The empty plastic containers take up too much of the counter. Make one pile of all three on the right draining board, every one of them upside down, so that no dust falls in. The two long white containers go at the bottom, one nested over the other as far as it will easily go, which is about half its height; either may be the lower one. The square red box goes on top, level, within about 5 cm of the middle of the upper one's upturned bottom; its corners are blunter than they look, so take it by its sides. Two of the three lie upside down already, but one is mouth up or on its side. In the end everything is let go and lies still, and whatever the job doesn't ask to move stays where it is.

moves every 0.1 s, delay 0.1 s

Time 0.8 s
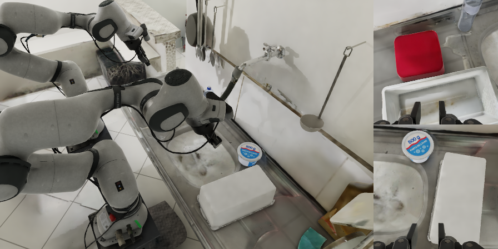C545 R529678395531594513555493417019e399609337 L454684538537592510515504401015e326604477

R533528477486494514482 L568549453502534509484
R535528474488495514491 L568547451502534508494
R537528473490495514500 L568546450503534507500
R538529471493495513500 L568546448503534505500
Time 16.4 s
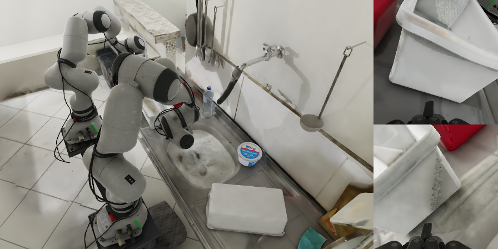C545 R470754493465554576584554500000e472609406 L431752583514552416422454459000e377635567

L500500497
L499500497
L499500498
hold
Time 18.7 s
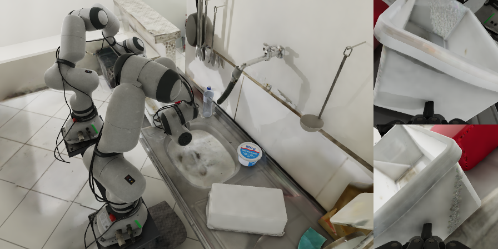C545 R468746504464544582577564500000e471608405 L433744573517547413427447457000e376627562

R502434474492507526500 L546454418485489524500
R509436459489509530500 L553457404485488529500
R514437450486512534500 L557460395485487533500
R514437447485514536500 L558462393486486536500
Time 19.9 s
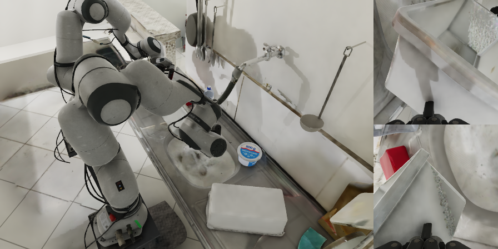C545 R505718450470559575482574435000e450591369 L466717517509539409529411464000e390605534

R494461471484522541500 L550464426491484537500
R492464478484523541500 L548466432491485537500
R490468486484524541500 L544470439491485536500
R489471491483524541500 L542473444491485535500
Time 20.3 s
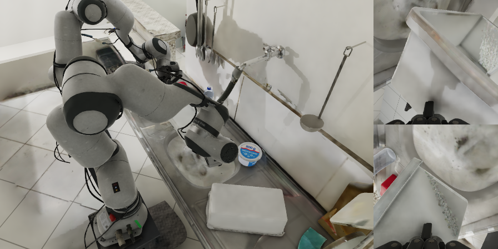C545 R514711435474563573441549436000e444591363 L475711502506539408565428474000e393603527

R487473495484524541500 L541475448491485534500
R486475496484525540500 L541475450491485534500
R486477496484526540500 L543474451491486533500
R487479494484526540500 L544473451492486532500
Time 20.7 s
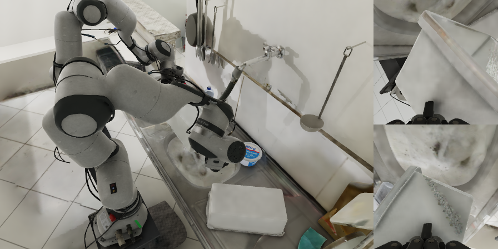C545 R520707428476567570412516455000e441591362 L479709494504536407589456487000e395602524

R488480494485527540500 L547473452492485532500
R490480494485528540500 L548473452492485533500
R495480496484527540500 L546472449493482534500
R499480498483525541500 L545472447493480535500
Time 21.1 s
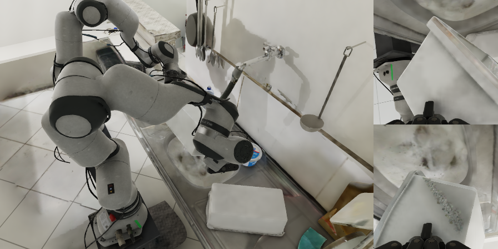C545 R526705420479572566402483487000e441591362 L484706486504535406599489500000e396602522

R504481500481524541500 L543471443494478536500
R508484502480523542500 L540470440494477537500
R513487502479523542500 L538470434494475539500
R515489502478522542500 L538470430494474539500
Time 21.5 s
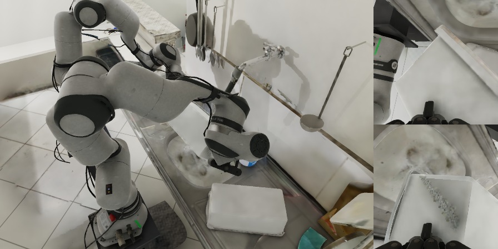C545 R536700413476577559413456523000e447591363 L491703475509535407594528520000e396600516

R520491498477521540500 L542471421494473539500
R524493494476521539500 L545471415493472539500
R529496488476519536500 L549471407492472538500
R532498483476518534500 L553471402491471536500
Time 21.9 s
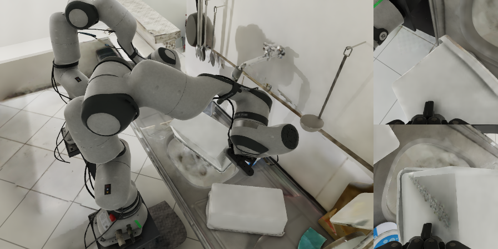C545 R552698404470583547437446556000e462594365 L497702458517539410567562540000e395598508

R532499480481506527500 L555470398492473528500
R531499479486496520500 L557470396493476520500
R528499479491487515500 L559469396494479513500
R527498477493482512500 L563468398494481508500
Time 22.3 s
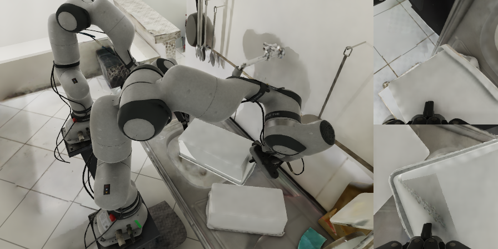C545 R570699392464587534445451568000e480601367 L503703433526546415539575553000e396597499

R525498473495479510500 L569468401494482506500
R525497469496478509500 L574471403493482505500
R524498465497478509500 L580476407492482505500
R523498461497479509500 L584480410491482505500
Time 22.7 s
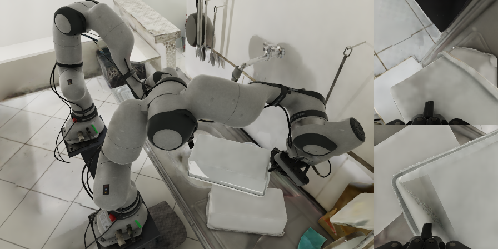C545 R586699381462590522432457559000e495611367 L511700406532551420529575560000e403601493

R519498462497482509500 L584485420491483505500
R515497463498485509500 L583489430491484504500
R504496471498489510500 L577492451493486503500
R496495478498491511500 L571494468494487502500
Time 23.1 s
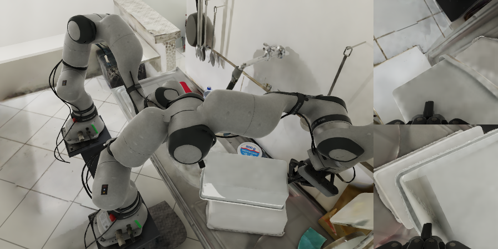C545 R599700370463592516422460549000e506622365 L520698382536551422520578560000e415609487

R485494488498494511500 L562494486495489501500
R477494495497496512500 L554491498495490500500
R471493498497497513500 L549489504496491499500
R467492499497498513500 L545488507496491498500
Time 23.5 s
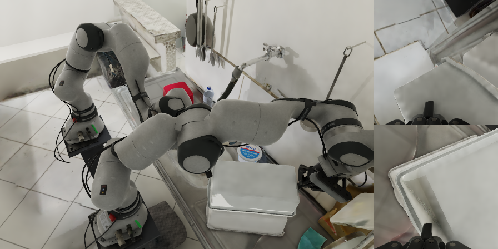C545 R604701367464592514420462546000e511628363 L525700377537550422517579559000e420614484

R465493499498498514500 L543487507496491498500
R464493499498498514500 L542487506496492498500
R464494499498498514500 L542487506496492498500
R464494499498498514500 L542487506496492498500
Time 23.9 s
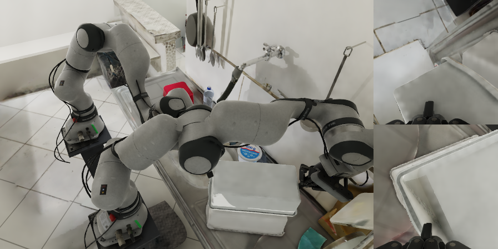C545 R604700367464592514420462546000e511629363 L525700377537550422517579559000e421614484

R464494499498498514500 L542487506496492498500
R464494499498499513500 L541487506496492498500
R464494499498499513500 L541487506496492498500
R464494499498499513500 L541487506496492498500
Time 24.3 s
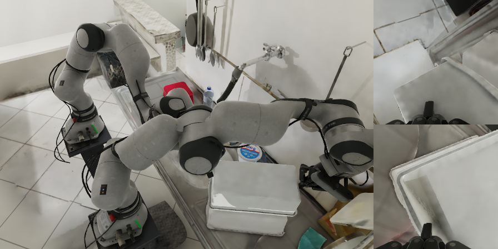C545 R604700367464592514420462545000e512629363 L526700377537550422517579559000e421615483

R462496497498499513500 L540489505496492498500
R461497496498498513500 L539491503497492498500
R458501492498498513500 L536496500497492498500
R455504490498498513500 L533501497497492498500
R453507487498498513500 L530504494497492498500
R451507487499498512500 L529505492497493498500
R452507488499498511500 L529506492496493498500
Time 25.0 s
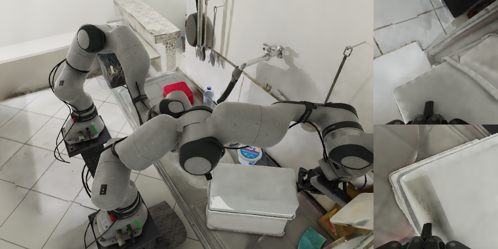C545 R602704364462592513420460544000e511629363 L524704375537552423516578560000e422616483

R453506490499499511500 L530506493496493497500
R456505494499499511500 L533506497496493497500
R459506497499499511500 L536506500496493497500
R463504501498499510500 L540502504496493498500
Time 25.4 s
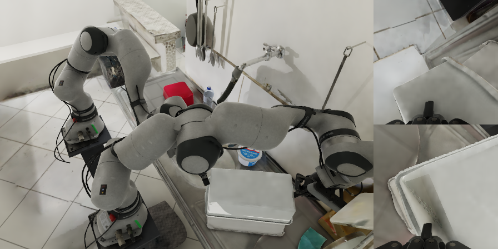C545 R600708362461591514420460544000e510627362 L522709373537551423517578560000e424618482

R467503504498499510500 L544499507496493498500
R470500507498499510500 L546495509496492498500
R472499509498499511500 L549493511496493497500
R474501510498500511500 L550492513496493497500
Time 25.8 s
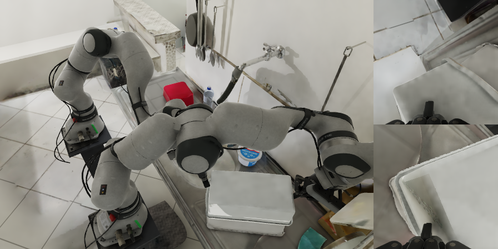C545 R601709362463592513419461544000e510628363 L523712374537552423515579560000e426620482

R475502510498501512500 L551491514496493496500
R475507509496505513500 L551492513494494496500
R474510509494509514500 L550492512492494496500
R473513509493513514500 L549494510490494497500
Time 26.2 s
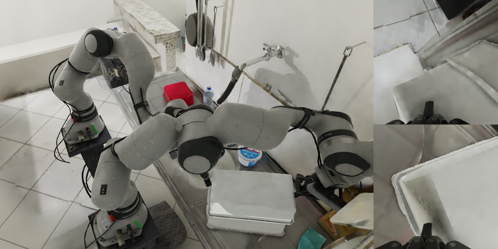C545 R603711363463592513420462546000e511629363 L525714376537552423515579560000e427621483

R472515509492515514500 L548495510489494497500
R471515509492515514500 L547495509488494497500
R470514508492515514500 L546495507488494497500
R467511506494512514500 L544493505489493497500
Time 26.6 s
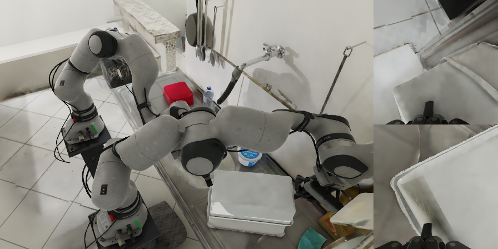C545 R604716364463592512427463558000e513632364 L526717378536548420515582556000e429624485

R466509505496509513500 L542491503490493497500
R465505505498507513500 L541487502492493496500
R465501505498505512500 L541484501493493496500
R465499506499504512500 L541483502493493496500
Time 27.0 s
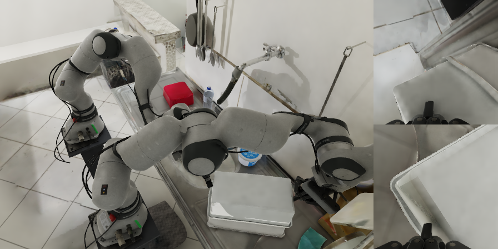C545 R604719364462592511431464563000e513633364 L526720378536546419515583554000e431625486

R465498507499503512500 L541482502493493497500
R465498507499503512500 L541483502493493497500
R465498507499503512500 L541483503493493497500
R465498507499503512500 L541483503493493497500
R465498507499503512500 L541483503493493497500
R465500507499504512500 L541484503493493497500
R465501507499504512500 L541485503492493497500
R465505508498506513500 L541488503492493497500
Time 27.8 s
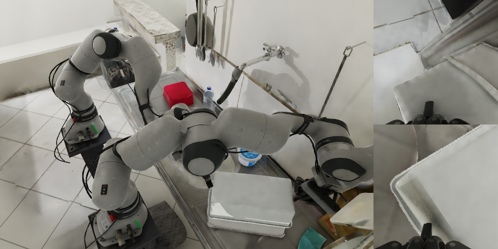C545 R604719364463592511431464563000e514633364 L526719378537546419515583554000e431626486

R466509508497508513500 L542491504491493497500
R466513508496509513500 L542495504490493498500
R466516508496509513500 L543498504490493498500
R466516508497507512500 L542500504491494497500
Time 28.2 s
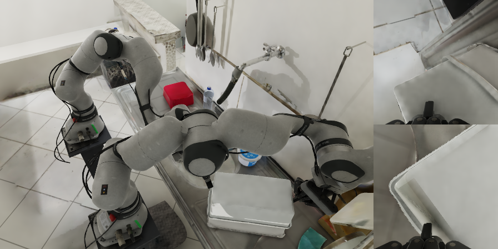C545 R605722364463592511435465568000e514634365 L527721378536544418515584551000e432627487

R465516508498505512500 L542503504492493497500
R464515508499504512500 L541503504493493497500
R464514507499503512500 L541502503494493497500
R464511507499503512500 L541499503494493497500
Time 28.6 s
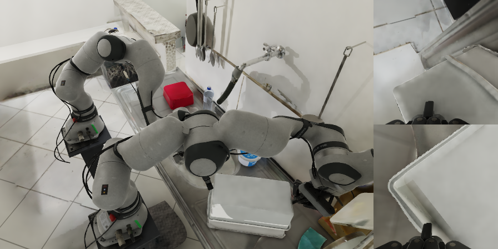C545 R605727364463592511436466569000e515635365 L527725378536543417515585550000e434630487

R464508507499503512500 L541496503494493497500
R464504507500503512500 L541492504494493497500
R464501507500503512500 L541490504494493497500
R464501507500503512500 L541490504494493497500
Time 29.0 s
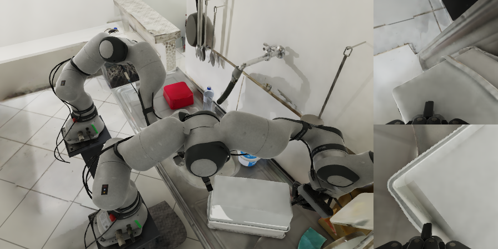C545 R605728364463592511437466569000e515636365 L527727378536542417515585550000e434631488

R464501507500503512500 L541490504494493497500
R464501507500502512500 L541490504494493497500
R464501507500502512500 L541490504494493497500
R464501507500502512500 L541490504494493497500
R464501507500502512500 L541490504494493497500
R477501504500502509500 L527492504496495498500
R489500502500501506500 L513495503497496498500
R501500500500501503500 L500497503499498499500
R513500497500500501500 L487500502500500500500
R513494497 L484499505
R510489496 L484498508
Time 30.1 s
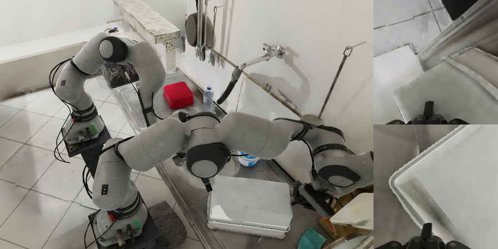C545 R608728364464593511436467569000e516637365 L525727377535542417517585550000e434630488

R502478500500501501500 L485495519
R496468505e497492501 L486493528500499501500
R488456513502502501500 L483492544500499500500
R480446520503504500500 L480491557501500499500
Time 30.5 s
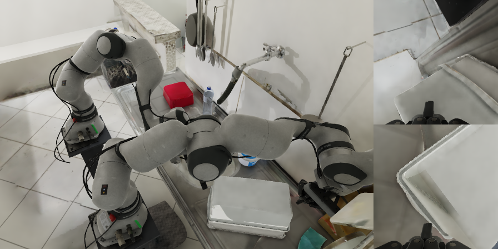C545 R610722364466593512435468569000e515637365 L521727383535544417517584552000e431626492

R469445530505506499500 L477492572502501497500
R457449538506508499500 L476493582504502496500
R446464545508509499500 L474494588505503496500
R438477549508509499500 L473495591506504496500
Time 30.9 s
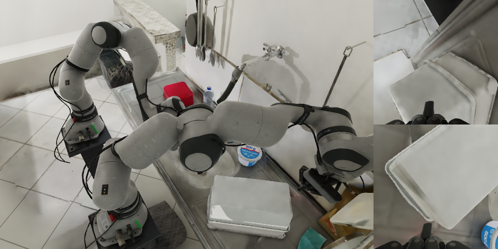C545 R607707373472594519435467569000e508625366 L516727405535546418520581555000e424617500

R431492550508510499500 L473495591506504496500
R426502550508510499500 L474495591506503496500
R422509551508510498500 L474493590506503496500
R420513550508510498500 L475492588507503496500
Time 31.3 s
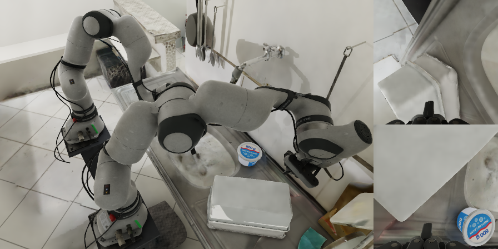C545 R594705389477593529438463569000e494610369 L509728433534550421526576559000e413608507

R419515550508510497500 L476491587507503495500
R419516550507509497500 L477490586507503495500
R420516550507509497500 L478490586506503495500
R421517550506509496500 L479490586506503494500
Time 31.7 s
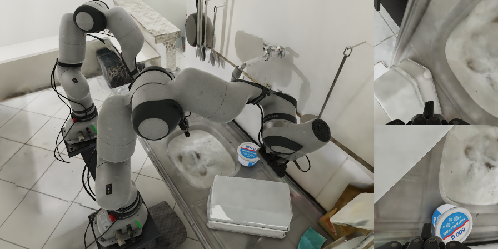C545 R577711405484591538440460569000e479600370 L502729460534556424530570565000e404602510

R422518550506509496500 L480490586506503494500
R423518549505509496500 L481490585506503494500
R423519548505509496500 L481490584506503494500
R424519548505508495500 L482490584506503494500
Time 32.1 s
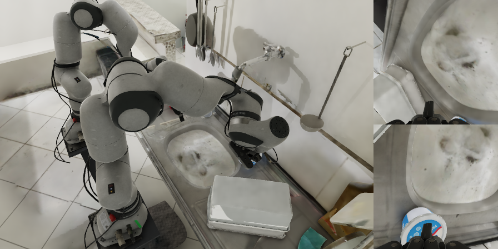C545 R559717422492589545442459571000e466595371 L495729487534560428535563569000e397599513

R426519547505508495500 L483491584507503494500
R428519547504507495500 L484491585507503494500
R431518547503506495500 L486490585507503494500
R434517548503505495500 L489490586506503493500
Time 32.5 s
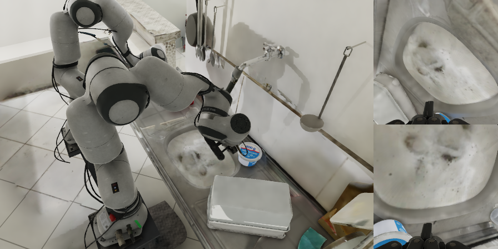C545 R541724439501587549445459573000e456592373 L487729513535565432539556573000e392599517

R438516551502504496500 L490490588507503493500
R443515553502503497500 L490492589507503493500
R448514557502502498500 L491494590507503494500
R454515561 L491497590506504494500
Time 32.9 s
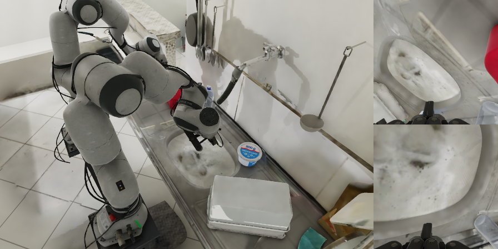C545 R524728456507585552446460574000e452592377 L480727539537569438543547578000e389599522

R460519567 L493501590506504494500
R467520575501499501500 L493505591507504494500
R473523582502498502500 L495511589507504494500
R478527587502497503500 L496516587507505494500
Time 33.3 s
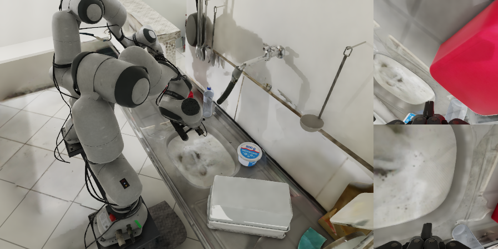C545 R510731475507585552444460573000e455595386 L474727565539573444546537581000e389602530

R484532590503495504500 L499523581507505494500
R488535592503495505500 L501528576507505494500
R493540594504494505500e539547565 L505536566506505495500
R496542594504493505500e536553565 L508542558506506495500
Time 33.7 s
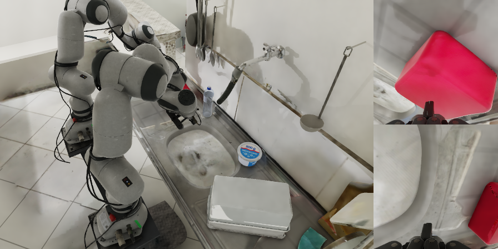C545 R503737500500583555441455568000e465603400 L470732586541576449550528582000e390609540

R498544591504493504500 L512547547506506496500
R499545588504493505500 L516551539506505496500
R500541577504495505500 L518549530506505497500
R501537568503496505500 L518545523505504497500
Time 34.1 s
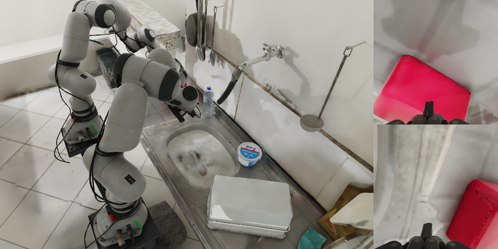C545 R501747523494581558437451561000e472616414 L471744595541577450554523581000e394617548

R501529552503497504500 L518535517505503498500
R501521540502498504500 L517527513504503498500
R500513526501499503500 L515517511503502499500
R500507517501499503500 L513510510503501499500
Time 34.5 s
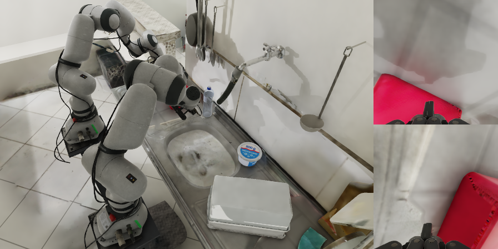C545 R502754535491579560437449558000e476625422 L473753597540577451557521580000e396623552

R498504511 L510507510
R497503507 L509506509
R497503505 L508506508
R496504505 L508506508
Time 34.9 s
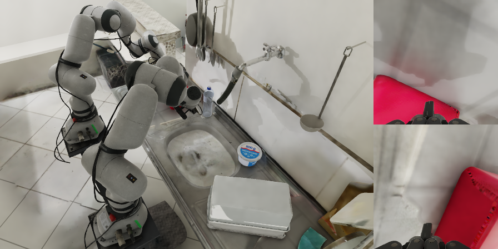C545 R502754536490579561437448558000e476627423 L474753598541578452557520580000e397624552

R497504504 L507506507
R498504503 L505505505
R499503502 L503504503
L500502502
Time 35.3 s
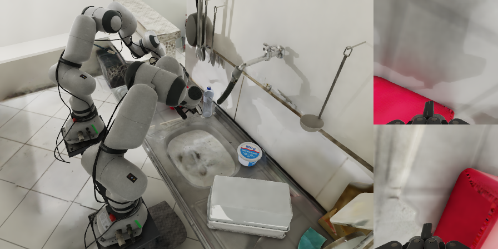C545 R501755537488579560438447557000e476628424 L476754599541578453557518580000e398625553

hold
L498499500
L499498500
L499498499
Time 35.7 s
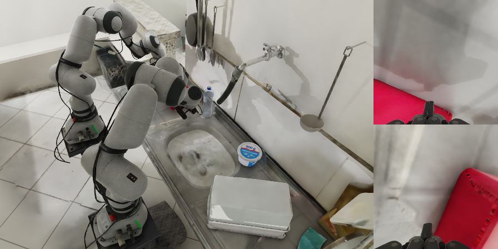C545 R502755538488579560438447557000e476628424 L476755600541578453557518580000e398626553

L500498498
L500498498
L500498498
L499498498
L499498499
L499498499
L499498498
L500498498
L500498498
L500498498
L500498498
R497499503 L501499494497501499500
R495499507502500501500 L502499490495501498500
R490499517505499502500 L506501481492502497500
R486500526508499504500 L509503476491502495500
